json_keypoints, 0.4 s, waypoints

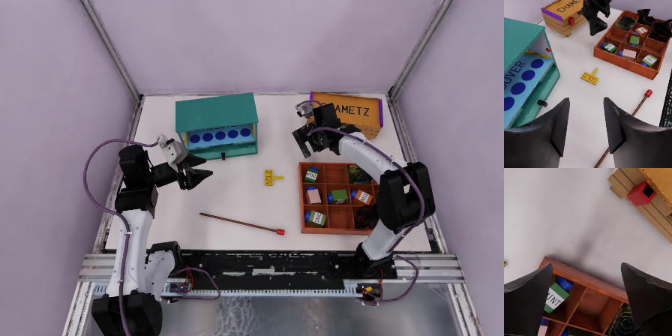R 412 -171 118, 61 15 -78, 46 -86 20, 88. L 235 185 262, 48 -87 -14, -87 -49 1, 43. Camera -159 29 954, 49 3 -87, 1 -100 -2
{"right": {"points": [338.4, -189.5, 211.6, 386.6, -124.9, 107.6, 436.5, -217.9, 128.7]}, "left": {"points": [178.0, 288.8, 279.1, 207.9, 169.6, 262.3, 263.1, 200.2, 261.7]}}

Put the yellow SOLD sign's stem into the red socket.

{"right": {"points": [312.1, -138.7, 210.2, 313.6, -85.0, 90.0, 397.2, -150.9, 110.5]}, "left": {"points": [178.1, 288.9, 279.3, 207.9, 169.5, 262.4, 263.7, 200.6, 262.0]}}
